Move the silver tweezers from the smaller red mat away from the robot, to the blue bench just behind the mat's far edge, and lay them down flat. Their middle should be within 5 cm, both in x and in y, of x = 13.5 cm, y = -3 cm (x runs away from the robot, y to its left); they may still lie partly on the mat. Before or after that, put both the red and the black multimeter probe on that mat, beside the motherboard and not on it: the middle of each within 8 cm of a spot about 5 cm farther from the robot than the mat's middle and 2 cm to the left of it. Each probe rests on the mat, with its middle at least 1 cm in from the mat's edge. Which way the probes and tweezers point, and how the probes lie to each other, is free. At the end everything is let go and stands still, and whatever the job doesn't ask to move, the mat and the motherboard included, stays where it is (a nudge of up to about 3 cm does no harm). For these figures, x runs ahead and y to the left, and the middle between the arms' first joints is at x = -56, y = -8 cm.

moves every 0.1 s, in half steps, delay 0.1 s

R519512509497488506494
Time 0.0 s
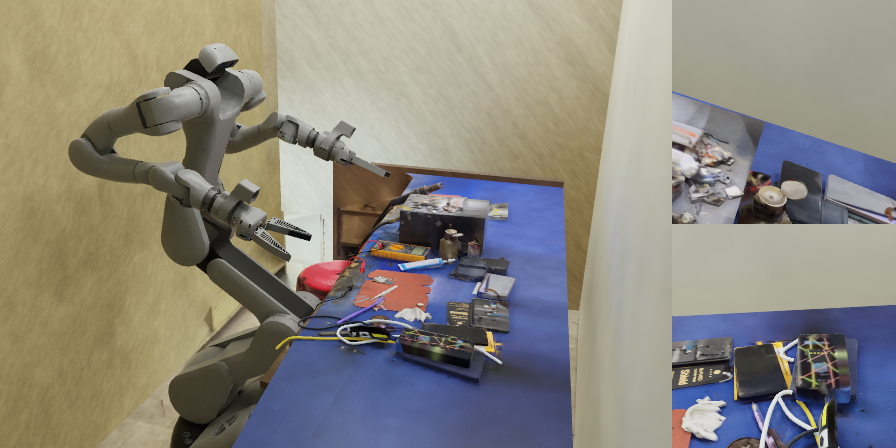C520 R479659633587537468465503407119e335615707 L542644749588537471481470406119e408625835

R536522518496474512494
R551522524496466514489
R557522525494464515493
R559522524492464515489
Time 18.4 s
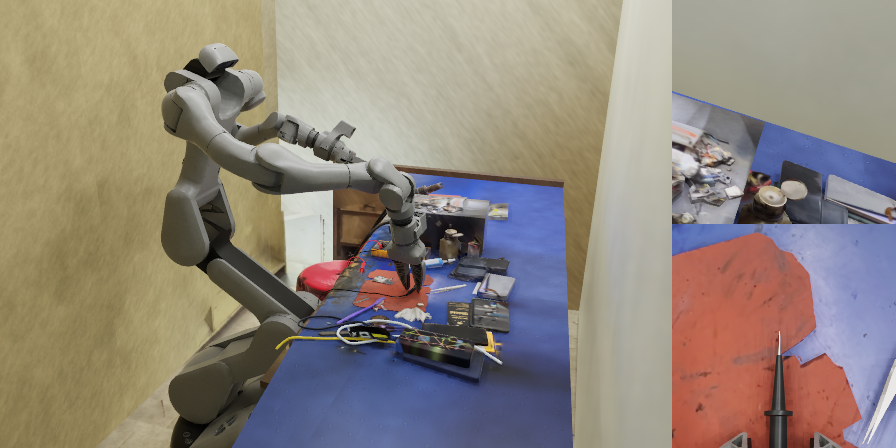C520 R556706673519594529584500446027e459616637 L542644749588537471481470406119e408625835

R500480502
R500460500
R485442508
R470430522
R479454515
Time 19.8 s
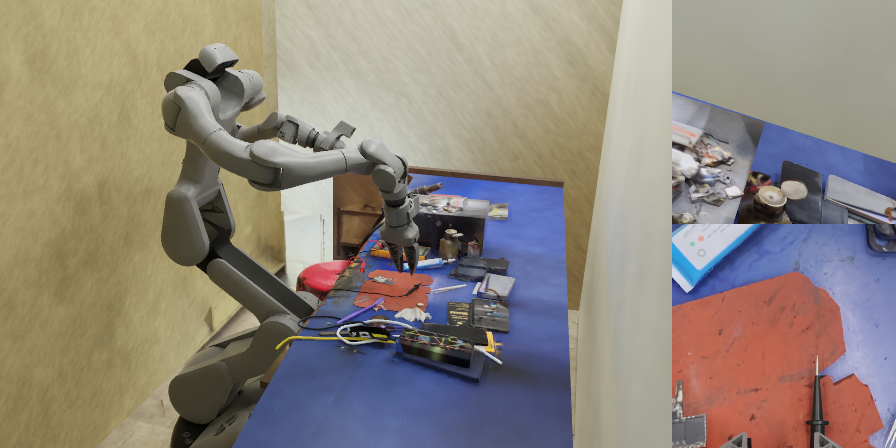C520 R551694677518594529585500447027e458614632 L542644749588537471481470406119e408625835

hold
R477500519500490500500
R453500539500482500500
R454504537500484500500
R450508537500484502500
R441510541500480502500
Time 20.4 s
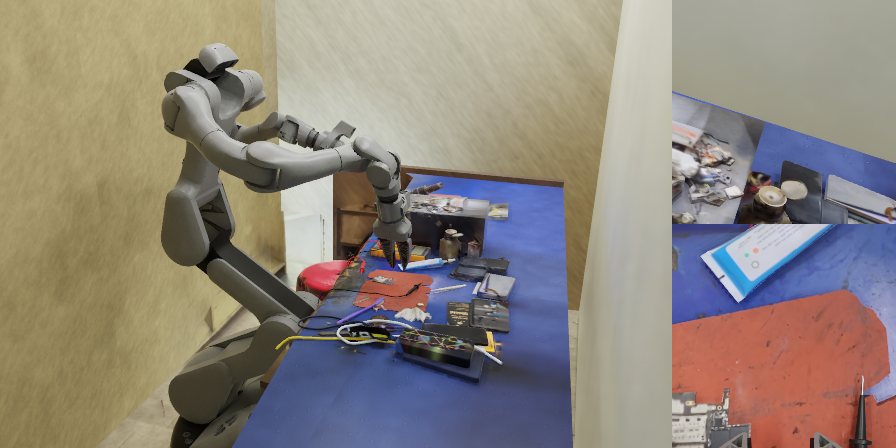C520 R544693684516594531590499456027e455614629 L542644749588537471481470406119e408625835

R440508543500480502500
R440508543500480502500
R440508545500480500500
R445508542500482500500
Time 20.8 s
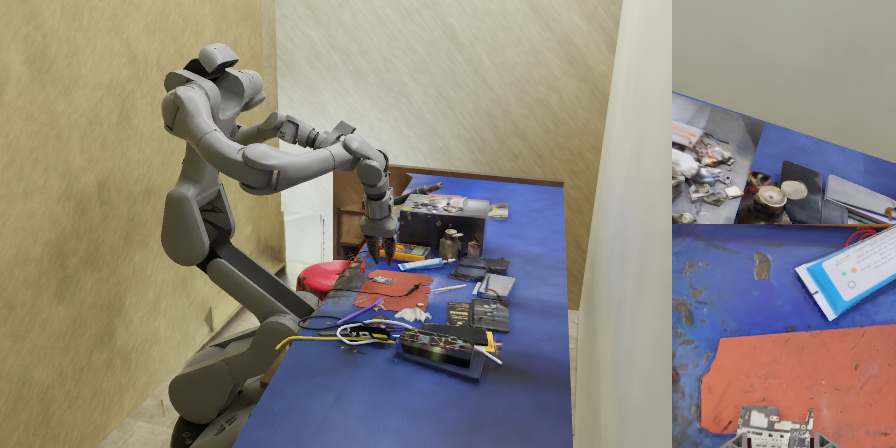C520 R534693692512594533595499468027e453615627 L542644749588537471481470406119e408625835

R464508525500488502500e497492491
R471508520498490502500e501490492
R479498519498490498500
R474500522500490500500
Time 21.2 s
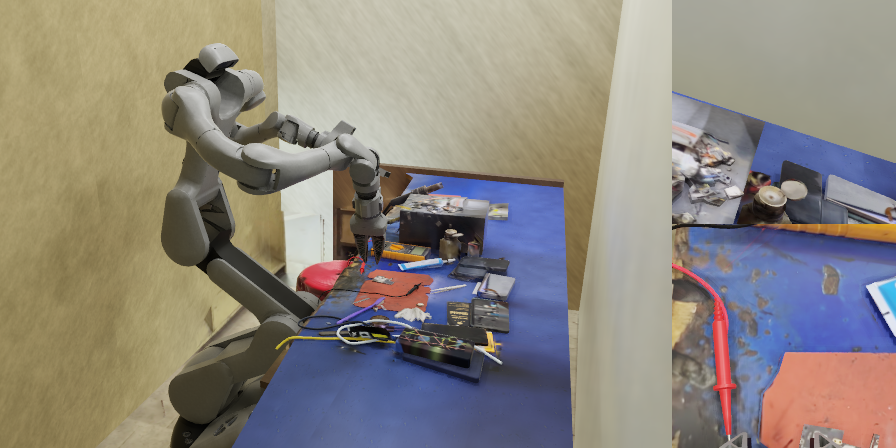C520 R526695698509594533597500476027e452614626 L542644749588537471481470406119e408625835

R477504517500492500500
R479502515500492500500
R482504511500494500500
R486504510500494500500
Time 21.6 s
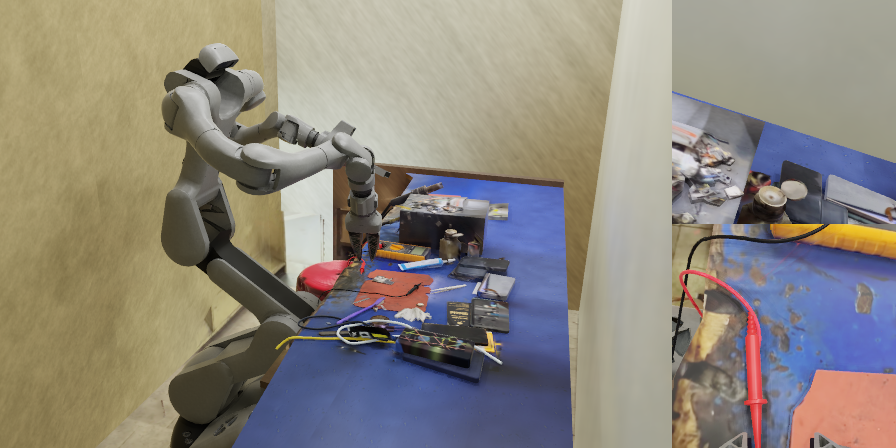C520 R523694701507594534598499481027e452614625 L542644749588537471481470406119e408625835

R487504508
R486504510500494500500
R489504508e505490497
R489504508e505490497
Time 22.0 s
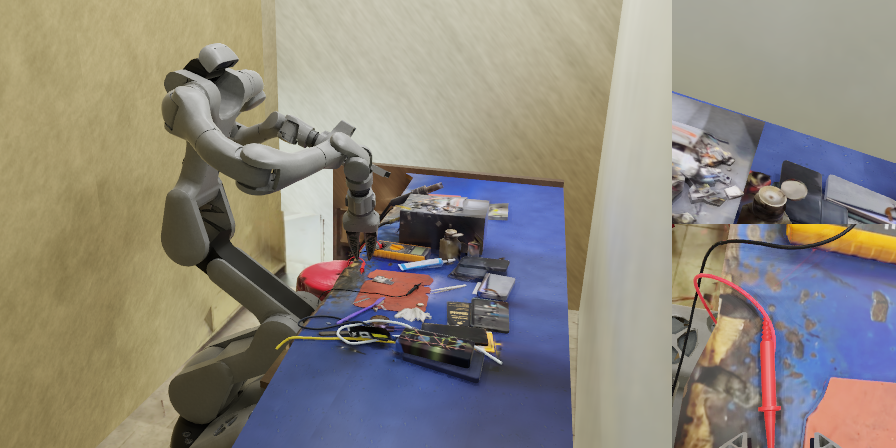C520 R520695702506594534599500483027e452614625 L542644749588537471481470406119e408625835

R497498506
R495500503
R494502501
R496504501
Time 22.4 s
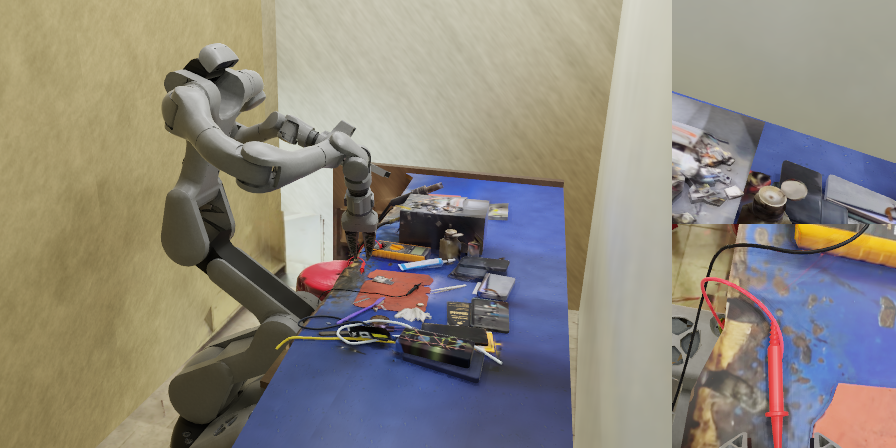C520 R520694703506594534599499484027e452613624 L542644749588537471481470406119e408625835

R496504501
hold
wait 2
R504514527500498500500
R508530554
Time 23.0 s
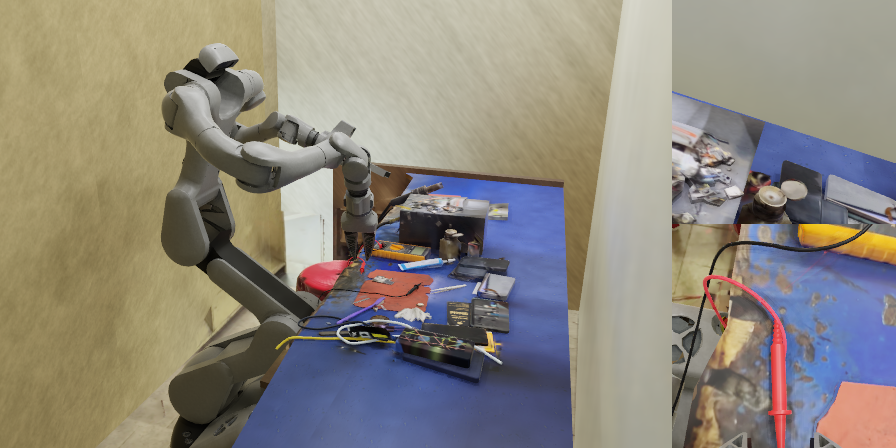C520 R520695705506594534599499484027e453614626 L542644749588537471481470406119e408625835

R508536564500496502500
R503544545
R502548529
R497540516
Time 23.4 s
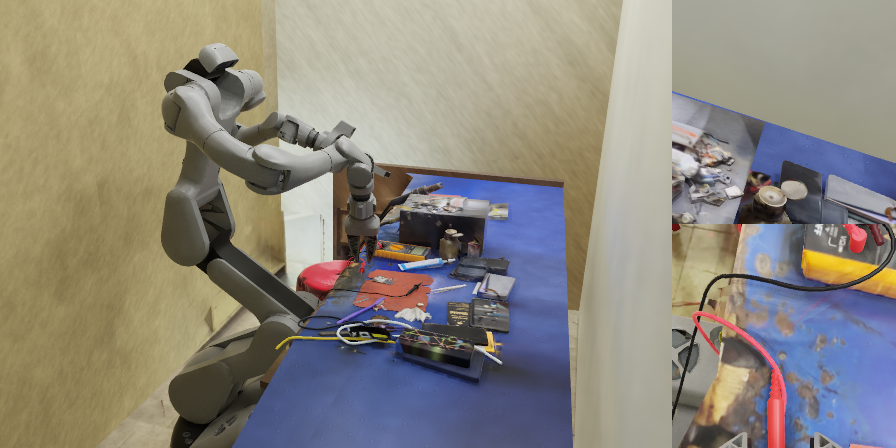C520 R522703713505594533599500486027e456617633 L542644749588537471481470406119e408625835

R498526510
R501512504500500498473
R500504502500500498473
R498502500500500500488
